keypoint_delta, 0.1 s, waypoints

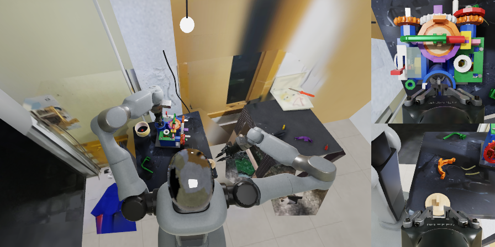R 178 1183 486, -69 71 -17, -24 -1 97, 22. L -192 1105 706, -1 100 1, -6 1 -100, 7. Camera 1247, -2 84 54, 100 2 0

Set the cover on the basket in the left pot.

R501501500497499504499498496 L499503501502499504502499490
